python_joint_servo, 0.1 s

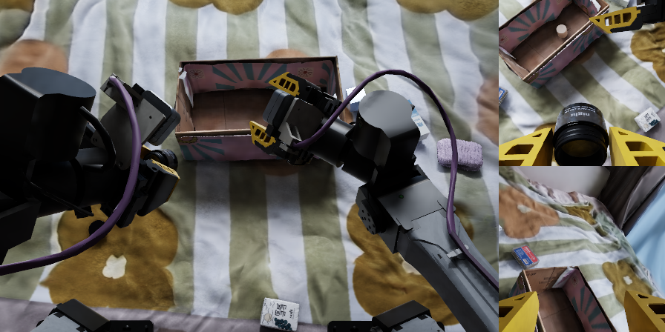R joints 22 65 42 9 -31 -39, 309 -36 314, 59 78 -20, 74 -43 52, 55. L joints -30 64 91 -79 12 7, 193 102 370, 44 -48 -76, -67 -74 8, 34. Camera -8 -4 865, 38 -1 -93, 0 -100 1
right.servo_j([0.381, 1.127, 0.739, 0.155, -0.533, -0.677])
right.gripper.move(0.055)
left.servo_j([-0.517, 1.115, 1.596, -1.371, 0.207, 0.117])
left.gripper.move(0.034)

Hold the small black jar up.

right.servo_j([0.383, 1.108, 0.662, 0.450, -0.646, -0.600])
right.gripper.move(0.056)
left.servo_j([-0.571, 1.096, 1.719, -1.334, 0.208, 0.015])
left.gripper.move(0.028)
